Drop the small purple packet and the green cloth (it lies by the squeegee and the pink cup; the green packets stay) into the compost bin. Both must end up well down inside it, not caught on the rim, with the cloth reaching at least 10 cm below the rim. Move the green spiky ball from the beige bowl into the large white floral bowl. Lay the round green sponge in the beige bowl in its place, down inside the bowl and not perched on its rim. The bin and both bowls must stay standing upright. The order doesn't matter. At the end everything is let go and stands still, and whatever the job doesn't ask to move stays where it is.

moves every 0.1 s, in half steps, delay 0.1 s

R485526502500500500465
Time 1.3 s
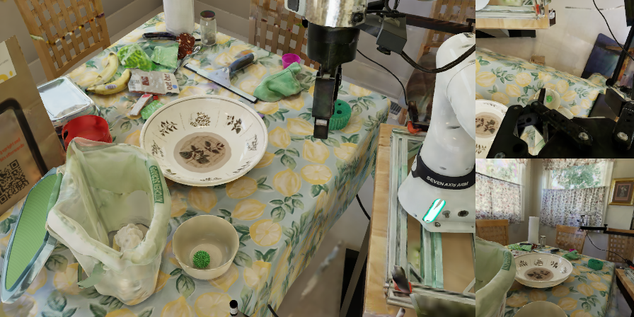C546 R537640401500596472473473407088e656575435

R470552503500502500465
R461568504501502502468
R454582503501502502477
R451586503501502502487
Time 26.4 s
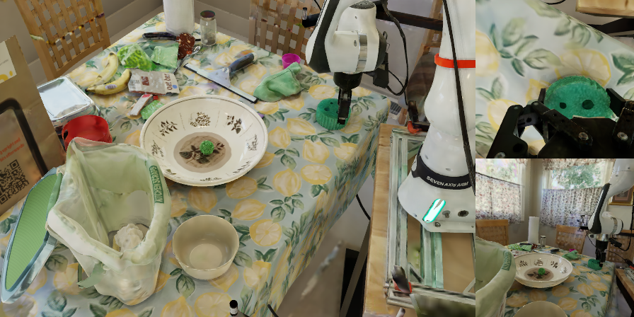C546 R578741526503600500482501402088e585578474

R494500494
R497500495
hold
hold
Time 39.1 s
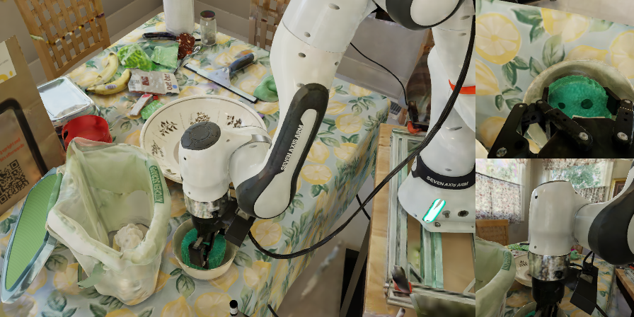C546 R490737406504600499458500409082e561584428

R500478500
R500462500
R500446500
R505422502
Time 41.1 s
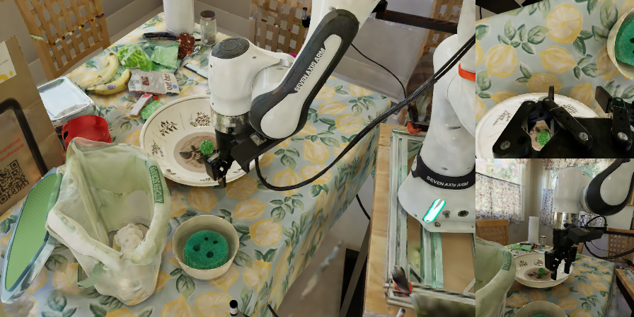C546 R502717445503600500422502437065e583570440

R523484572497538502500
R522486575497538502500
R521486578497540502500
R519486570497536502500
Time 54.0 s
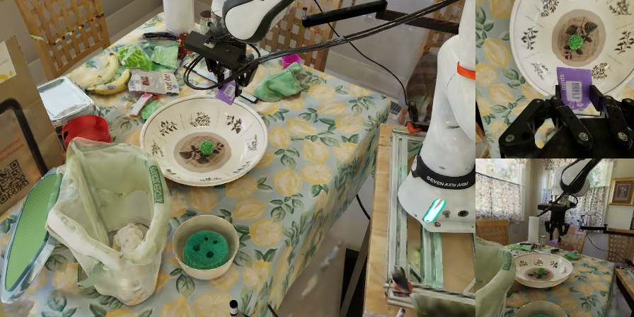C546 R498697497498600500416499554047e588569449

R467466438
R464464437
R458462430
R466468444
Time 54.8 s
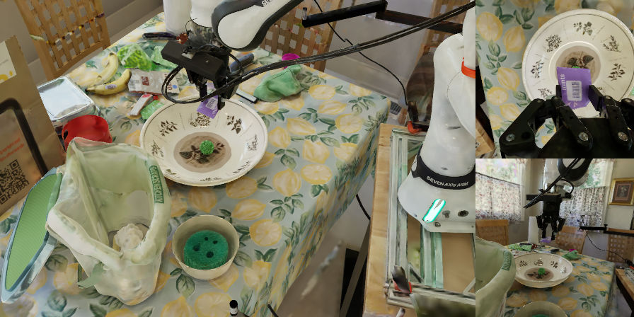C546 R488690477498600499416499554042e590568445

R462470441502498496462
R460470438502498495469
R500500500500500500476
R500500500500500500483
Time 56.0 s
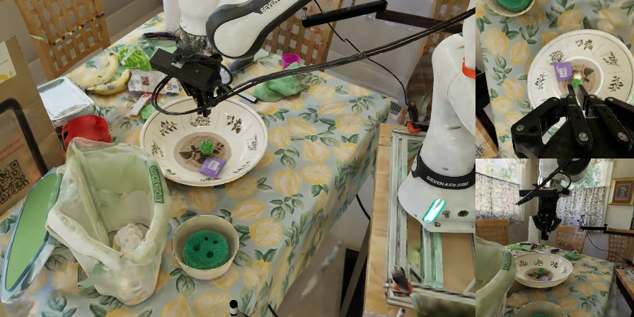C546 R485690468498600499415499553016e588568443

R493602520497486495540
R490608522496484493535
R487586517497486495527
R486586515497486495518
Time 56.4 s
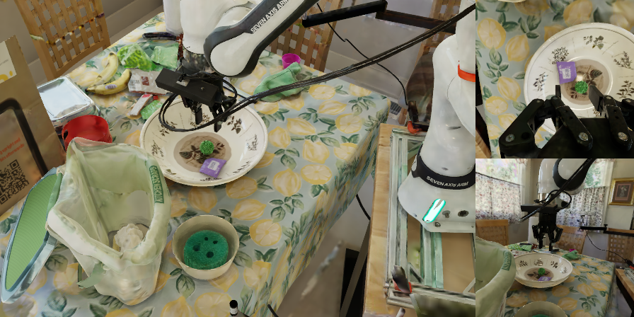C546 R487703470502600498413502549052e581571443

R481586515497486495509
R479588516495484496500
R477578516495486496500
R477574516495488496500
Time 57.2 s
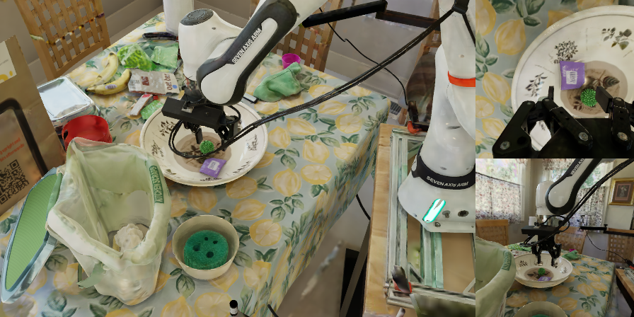C546 R488721473507600497409508541066e568579444

R478540506497494499500
R478536506496494500500
R479534507496494500500
R479534507496494500500
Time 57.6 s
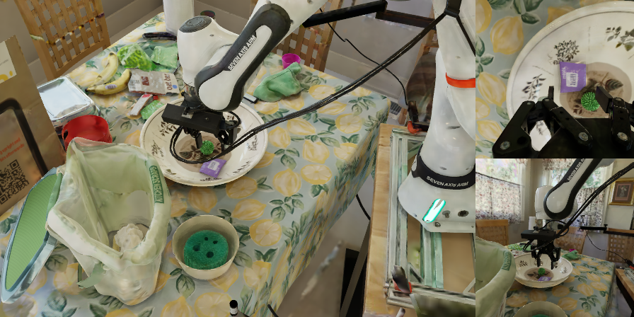C546 R488725473508600497409508540066e565581444

R479532507497494499500
R480528505
R479522503
R479518503
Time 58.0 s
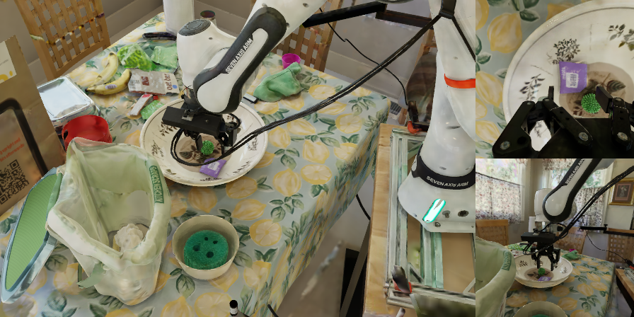C546 R488728474508600496408509539066e563582445

R480516502
R480516502
R483514503
R488512502
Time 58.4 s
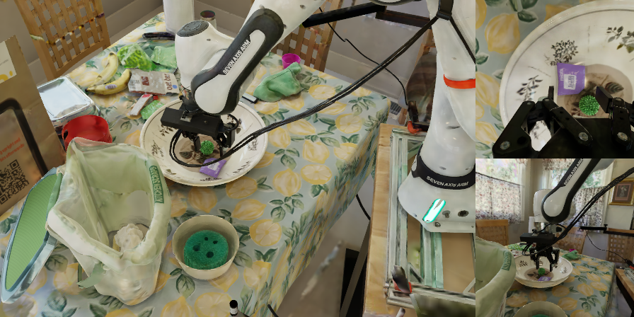C546 R487728474508600496408509538066e562583445

R494508501
hold
hold
R502494499
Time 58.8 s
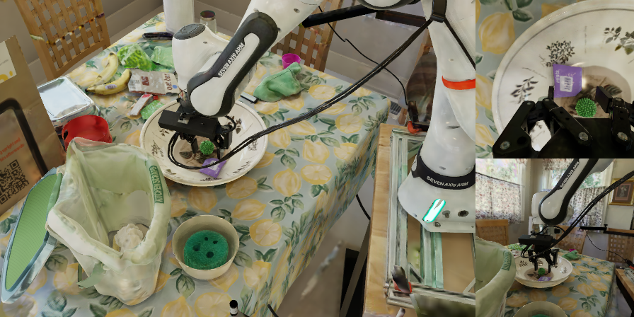C546 R485730474508600496407509537066e560585445

R503494498
R503494498
R504496500
R504496500
R504496500
R503496498
R503496498
R508500498
R511506499
R514512501497500499500
R517516502
R514526501
R511534499
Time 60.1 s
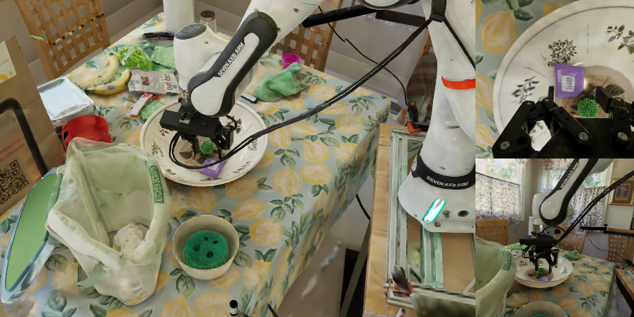C546 R486731475509599494408510537066e560585446

R507540496
R503544498
R502542499
R501534502
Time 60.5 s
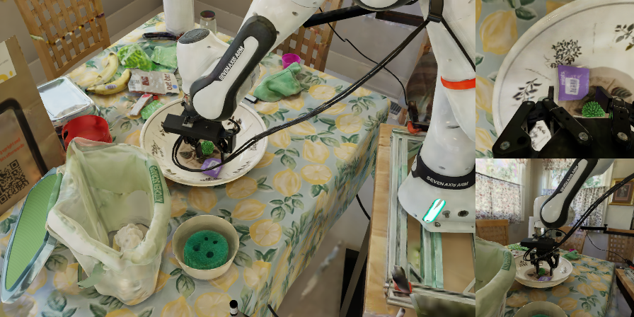C546 R488734474509599494408510537066e559586446

R499532503
R499530503
R499532503
R499532503
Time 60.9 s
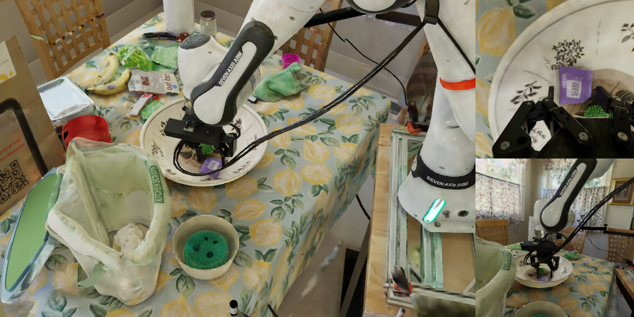C546 R488737474509599494408510537066e558587446

R499528503
R497524502
R497518502
R495516503
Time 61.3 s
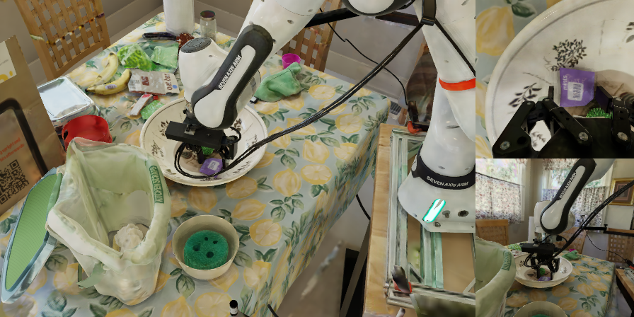C546 R488739474509599494408511537066e557588446

R495514503
R495514503
R497514502
R497510502
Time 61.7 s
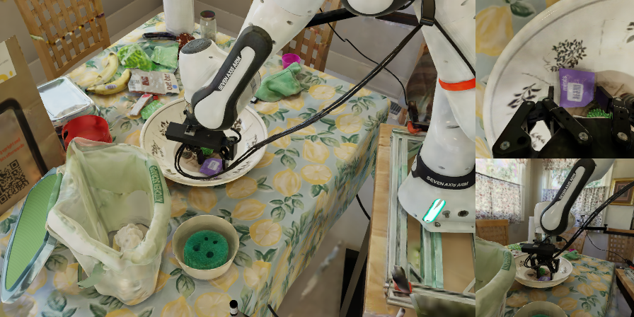C546 R488740474509599494408510537066e556588446

R497506502
R495502503
R497498502
hold
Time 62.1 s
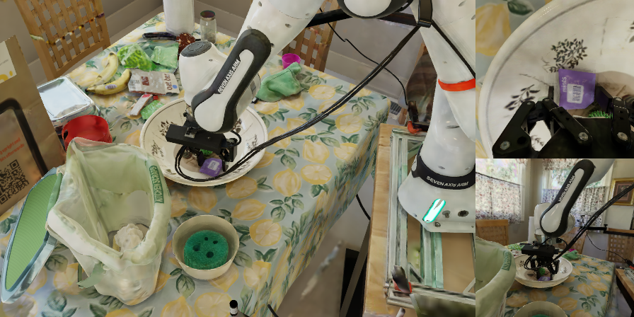C546 R488741474508599495408510537066e555589447

hold
hold
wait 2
R502500499497500499494
R502500499497500499494
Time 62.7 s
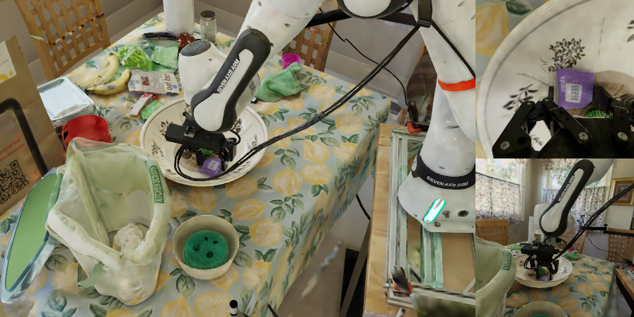C546 R488741474508600495407510537065e555589447

R502500499499500498491
R502500499500502500495
R501500497500500500491
R501500497500500500495
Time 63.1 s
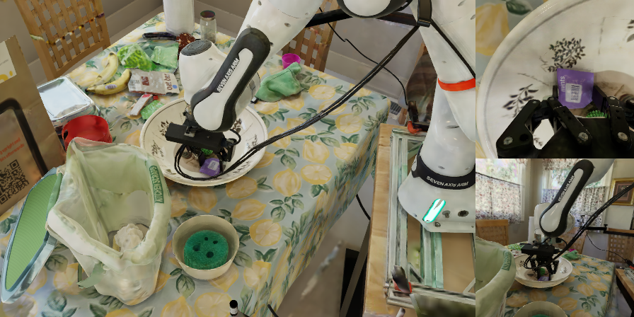C546 R488741474508599494407510537054e555589447

hold
hold
hold
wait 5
R502500499499500498460
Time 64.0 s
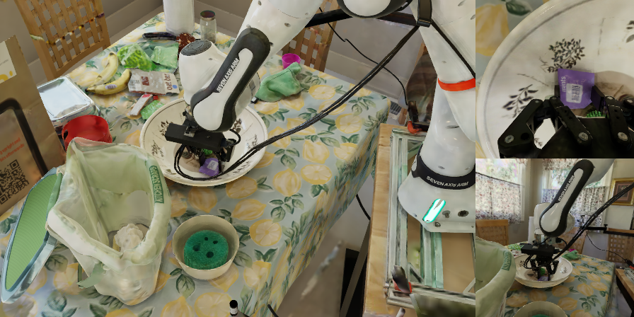C546 R488741474508600494407510537050e555589447

R502500499499500498460
R502500499499500498460
R503500498499500498460
R503500498499500498460
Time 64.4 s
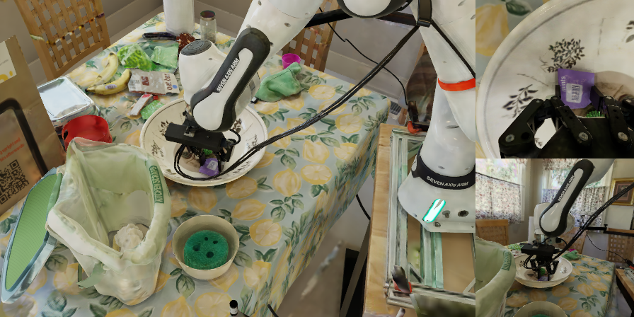C546 R488741474508600494407510537048e555589447

R503500498499500498460
hold
hold
hold
hold
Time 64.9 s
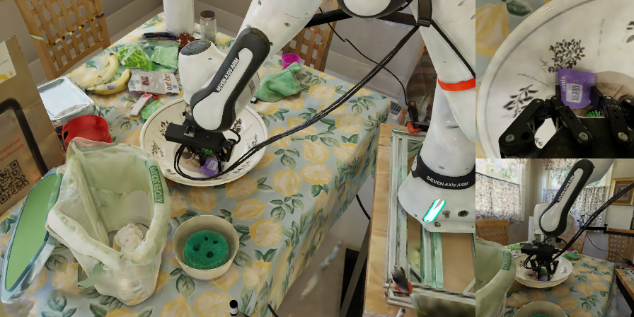C546 R488741474508599494407510537047e555589447

hold
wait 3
R500480500
R500460500
R498424497501502502490
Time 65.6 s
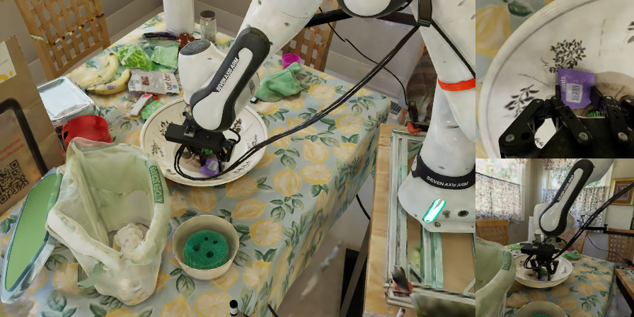C546 R488741473509599493408511537047e556589447

R491392496505502504490
R484358488506502506490
R484338479507502505490
R483332466508502507490
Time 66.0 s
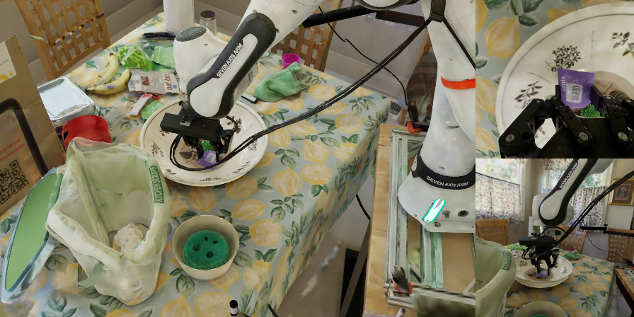C546 R486729472509599492407512536047e561584445

R483334457508502507490
R478342448508502507490
R475352443508502507490
R464362437508504507490
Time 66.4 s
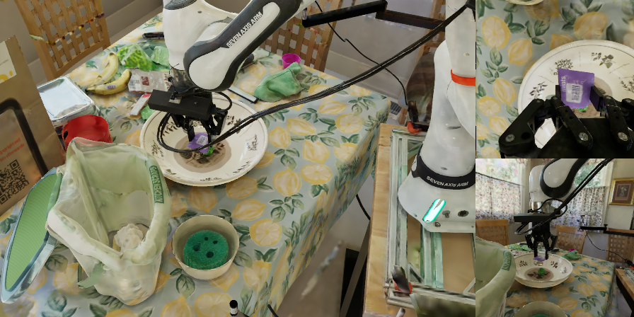C546 R482707463508599493407510536047e573575442

R454370432508504507490
R445380423508504507490
R437388416509504508490
R436410419508504507490
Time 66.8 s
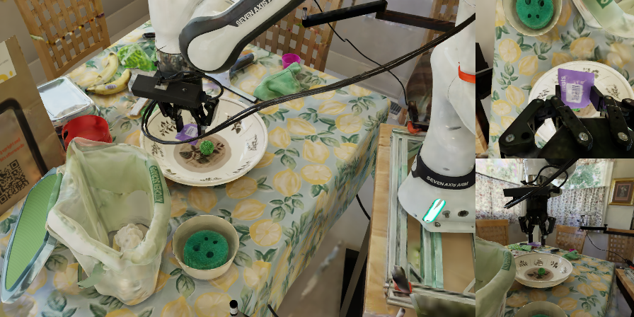C546 R477689451506600494407508536047e580571440

R440426426508504507490
R442440434508504507490
R453460462509504504490
R450470460509504504490
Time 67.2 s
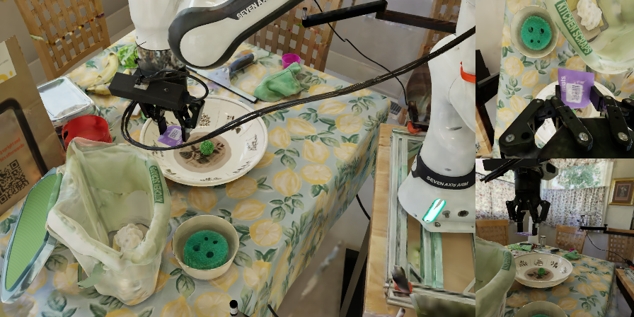C546 R471679437504600495407506536047e581571437

R442478455509504504490
R433478439508504507490
R441484453507504505490
R439492449509504504490
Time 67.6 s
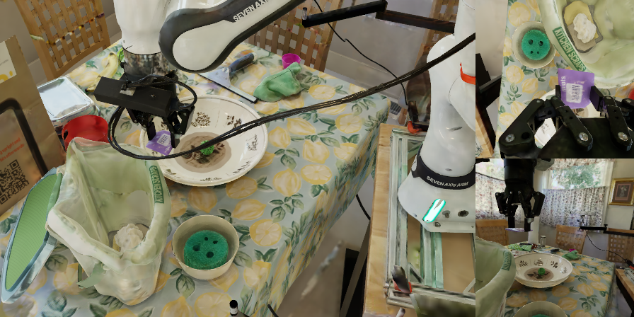C546 R466675429503600495407505536047e579572435

R435500447509504504490
R430504437508504507490
R440504451507504505490
R440518451507504505490
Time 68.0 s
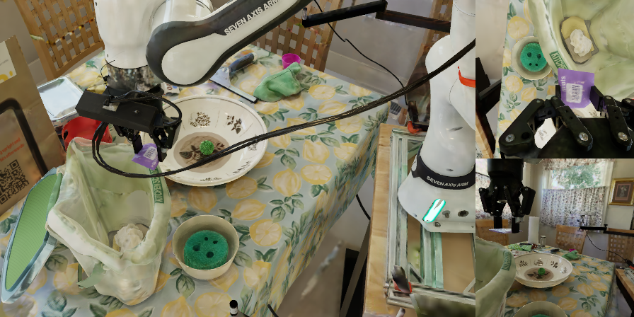C546 R461675419503600496407504535047e574575432

R439528454507504505490
R438534452508504507490
R442532459508504507490
R448534470507504508490
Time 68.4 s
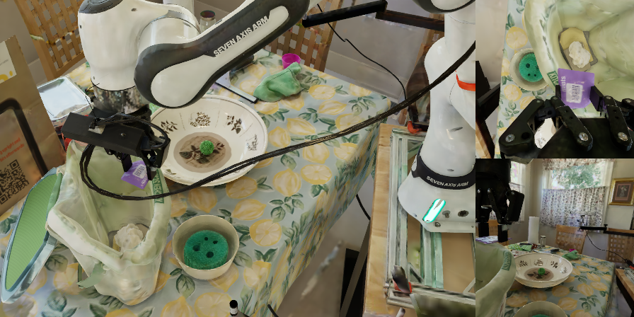C546 R457680411503600497407504535047e569578429

R451534482507504508490
R456532491506506510490
R455528493506506510490
R458524494504504511490
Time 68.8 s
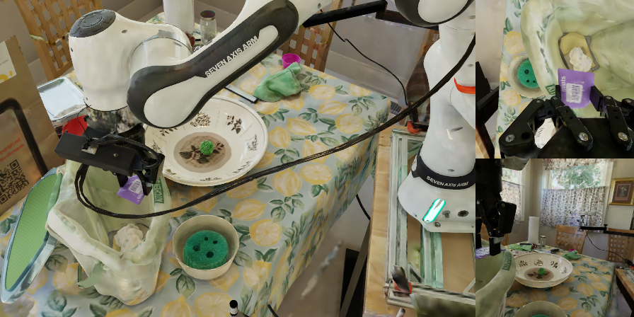C546 R455685408505600498407505536047e565581427

R459518493504504511490
R461516492504504511490
R461516492504504511490
R463516491504504511490
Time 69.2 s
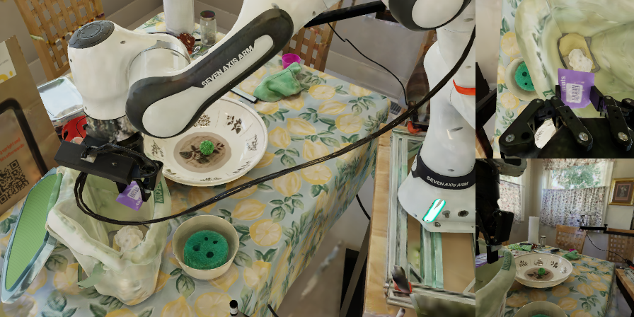C546 R454689407505600498407505536047e563583427

R463512491504504511490
R464508493504504511490
R463502496504504511490
R464498497504502511490
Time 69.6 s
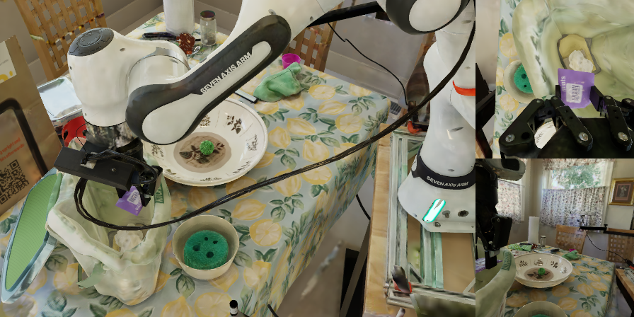C546 R454691406505600498407505536047e562584426

R465496499504502511490
R467498498504502511490
R472500500503502510490
R482502501503502505490
